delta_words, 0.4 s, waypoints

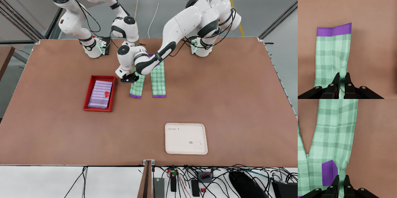R -121 851 689, 1 100 0, -100 1 1, 12. L -151 850 449, -2 100 -4, -100 -2 5, 12. Camera 939, -1 94 33, 100 2 0

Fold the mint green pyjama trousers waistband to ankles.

R right 47 up 78 away 7 tipleft 1 close 11 L right 78 up 80 away 17 tipaway 2 tipright 1 close 11
